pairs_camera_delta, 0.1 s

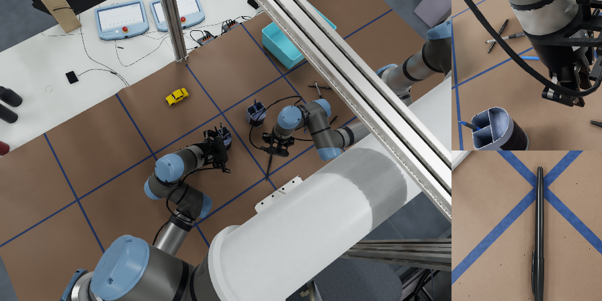R 221 -25 1309, 0 30 95, -98 -21 6, 32. L -4 -24 1084, 53 -24 82, 26 96 11, 32. Camera 1361, 0 -30 -95

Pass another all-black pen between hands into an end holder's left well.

R: position x=+0 y=+0 z=+0 grip=+1 | L: position x=+37 y=-20 z=+0 rotation rx=+13.6 ry=-8.8 rz=+15.4 grip=-1
